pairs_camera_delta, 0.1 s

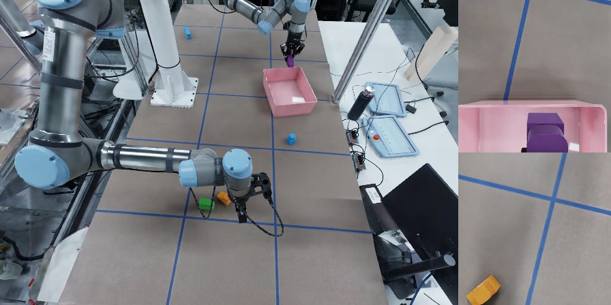R 38 200 866, 5 57 82, 15 81 -57, 88. L 352 -548 1379, 0 56 83, 99 -11 7, 32. Camera 1021, 0 -56 -83

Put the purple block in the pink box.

L: position x=+1 y=+22 z=+12 rotation rx=+0.0 ry=+0.1 rz=+0.1 grip=-32
